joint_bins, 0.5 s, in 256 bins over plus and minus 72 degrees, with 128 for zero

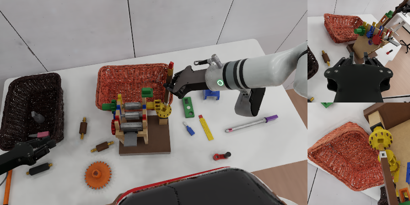R joints 37 82 -96 -116 -113 -76 8, 396 -68 308, 46 55 -70, -77 64 0, 12. L joints 2 -75 87 68 -128 -80 63, 323 282 245, 44 -78 -44, -64 -62 46, 23. Camera 112 38 792, 44 -10 -89, -21 -98 0

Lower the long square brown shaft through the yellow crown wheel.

124 134 122 129 120 133 125 0 128 128 128 128 128 128 128 98
